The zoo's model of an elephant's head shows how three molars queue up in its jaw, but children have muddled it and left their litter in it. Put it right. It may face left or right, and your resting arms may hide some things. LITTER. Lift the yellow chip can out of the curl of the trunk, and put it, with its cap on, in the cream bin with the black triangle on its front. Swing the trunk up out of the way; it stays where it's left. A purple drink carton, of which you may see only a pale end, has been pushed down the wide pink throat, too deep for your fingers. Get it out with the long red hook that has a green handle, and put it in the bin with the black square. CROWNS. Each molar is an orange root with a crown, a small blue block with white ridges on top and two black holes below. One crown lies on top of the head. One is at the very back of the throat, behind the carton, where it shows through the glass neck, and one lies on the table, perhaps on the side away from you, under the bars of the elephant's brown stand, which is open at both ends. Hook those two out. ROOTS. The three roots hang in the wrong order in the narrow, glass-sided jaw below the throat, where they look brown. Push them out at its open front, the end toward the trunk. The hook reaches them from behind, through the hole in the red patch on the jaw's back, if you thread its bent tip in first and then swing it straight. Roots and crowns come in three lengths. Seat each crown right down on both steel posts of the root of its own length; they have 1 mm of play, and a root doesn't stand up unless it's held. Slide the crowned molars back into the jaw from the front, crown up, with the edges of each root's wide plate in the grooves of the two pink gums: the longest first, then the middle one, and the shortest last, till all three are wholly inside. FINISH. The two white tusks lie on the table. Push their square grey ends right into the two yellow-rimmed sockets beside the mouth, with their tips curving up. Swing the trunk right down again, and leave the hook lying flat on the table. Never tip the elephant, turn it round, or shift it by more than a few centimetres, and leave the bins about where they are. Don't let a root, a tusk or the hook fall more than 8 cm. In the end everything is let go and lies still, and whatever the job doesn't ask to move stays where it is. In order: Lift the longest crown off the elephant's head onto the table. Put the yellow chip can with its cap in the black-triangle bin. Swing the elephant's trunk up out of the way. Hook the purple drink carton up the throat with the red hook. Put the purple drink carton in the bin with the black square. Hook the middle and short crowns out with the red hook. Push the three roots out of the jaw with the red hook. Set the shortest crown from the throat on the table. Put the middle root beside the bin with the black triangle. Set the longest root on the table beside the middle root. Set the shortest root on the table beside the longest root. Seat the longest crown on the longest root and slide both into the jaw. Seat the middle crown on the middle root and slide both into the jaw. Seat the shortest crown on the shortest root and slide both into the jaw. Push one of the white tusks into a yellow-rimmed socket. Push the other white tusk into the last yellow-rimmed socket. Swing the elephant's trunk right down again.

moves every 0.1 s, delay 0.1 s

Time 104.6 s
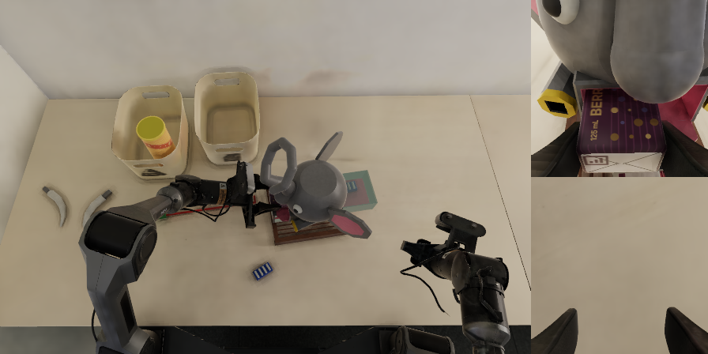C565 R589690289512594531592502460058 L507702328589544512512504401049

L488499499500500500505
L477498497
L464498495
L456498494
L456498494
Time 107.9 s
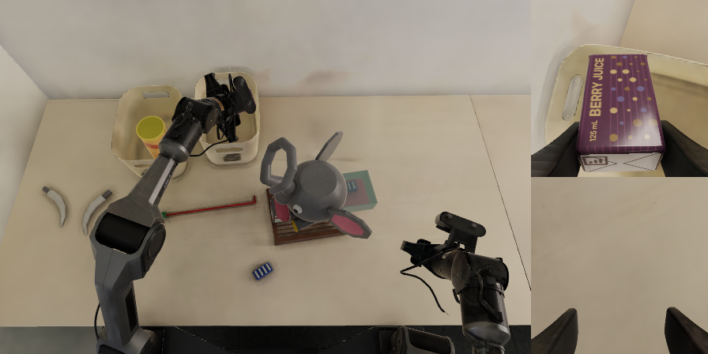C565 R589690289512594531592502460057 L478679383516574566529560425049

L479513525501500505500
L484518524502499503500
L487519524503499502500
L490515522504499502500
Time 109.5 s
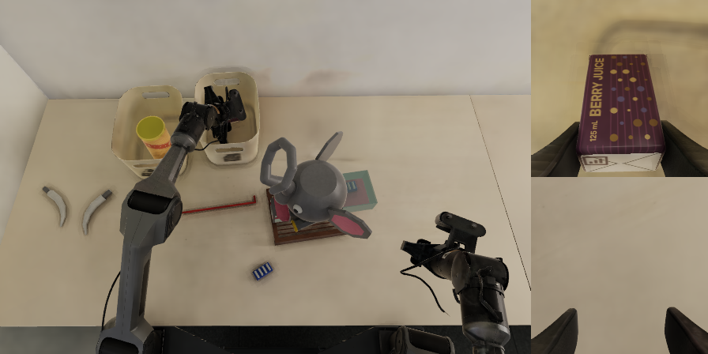C565 R589690289512594531592502460057 L469712397510580559524555420049

L500497505503499499500
L500496506503498499500
L500492506504498499500
L500490506504499499500
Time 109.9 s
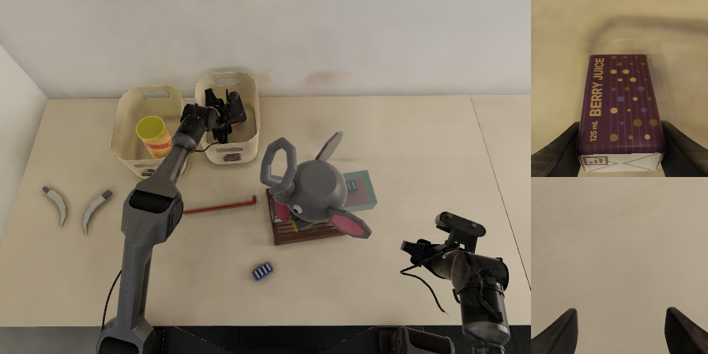C565 R589690289512594531592502460057 L469715397510581558525554420049

L500490506504500500500
L500490505504500500500
L500490505504500500500
L500489505504500500500
L500491504503500500500
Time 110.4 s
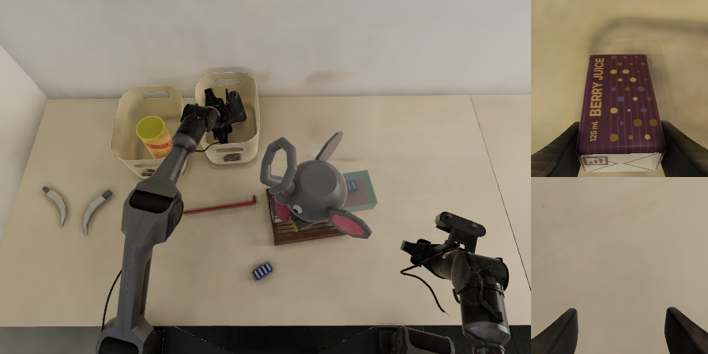C565 R589690289512594531592502460057 L469714397510580559526555421049

L500492503
L500493502
L500493502
L500494502
L500494502
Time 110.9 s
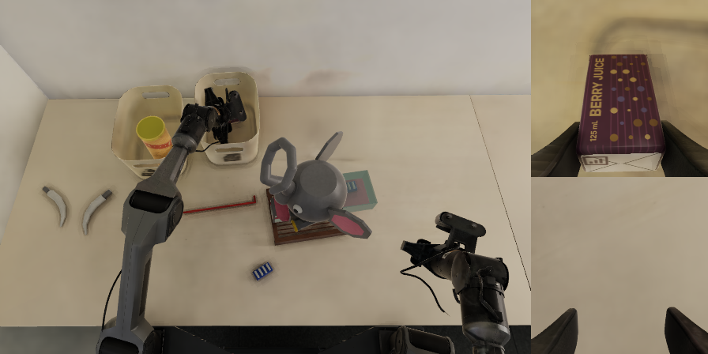C565 R589690289512594531592502460057 L469714398510580560526556421049

L500496501
L500497500
hold
hold
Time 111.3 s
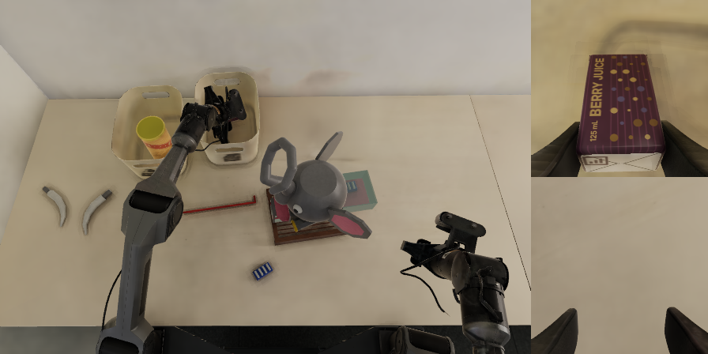C565 R589690289512594531592502460057 L469713399510579561526557422049

hold
hold
hold
L500501499500500500526
L500501500500500500526
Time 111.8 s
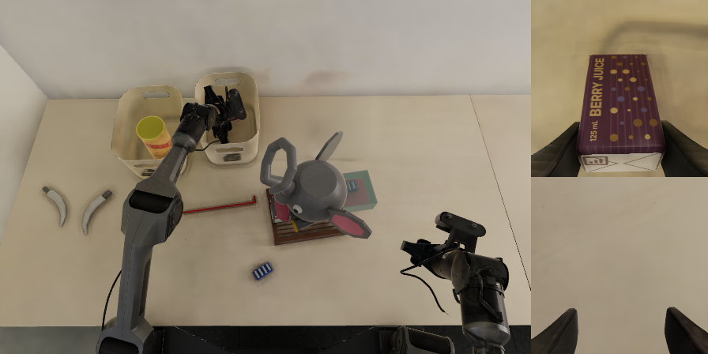C565 R589690289512594531592502460057 L469712399510579561526557422054

L500502499500500500515
L499508498
L499509498
L500508498
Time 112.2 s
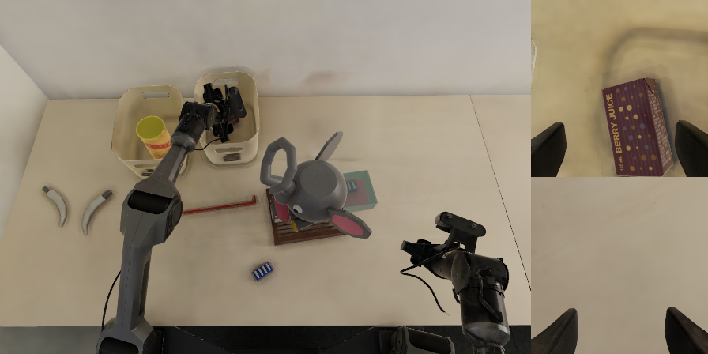C565 R589690289512594531592502460057 L469710399511577562526558423074

L500507498
L499492497500501501500
L499476497502502501500
L499455493503501501500
L499438489504501501500
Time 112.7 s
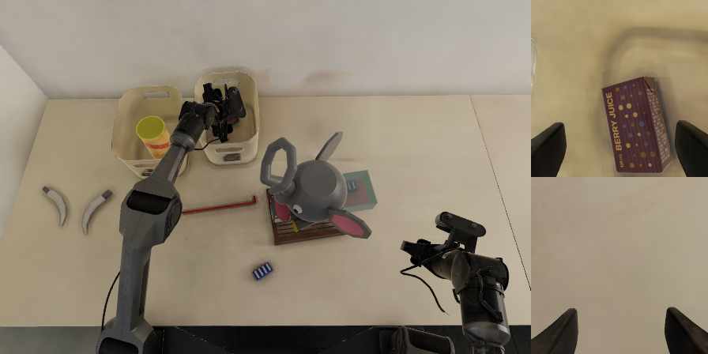C565 R589690289512594531592502460057 L469708399511577563526559423074

L501434475503501499500
L503438463501502498500
L500458457498504500478
L498475455495505502478
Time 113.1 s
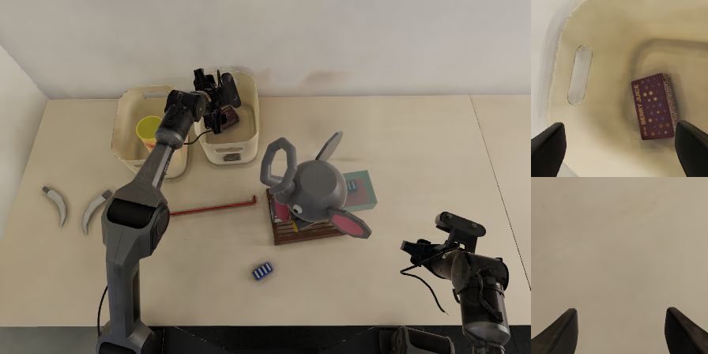C565 R589690289512594531592502460057 L468686392512574566525562426068

L495487455494507504490
L497494467495505503500
L493497468495505504500
L488500465495505504500
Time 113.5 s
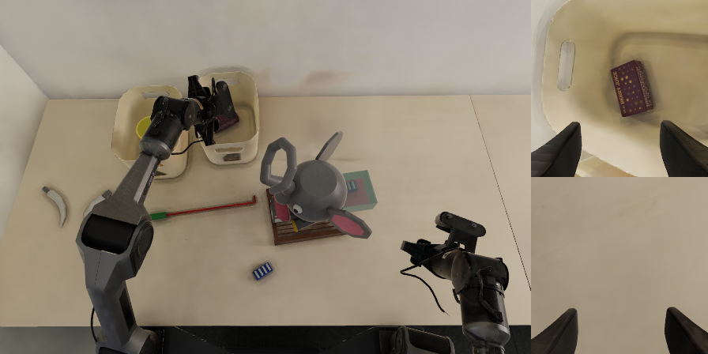C565 R589690289512594531592502460057 L466681379512578561519559422053

L483502460494506505500
L486500470495505504500
L484501471495504504500
L482503467495503504500
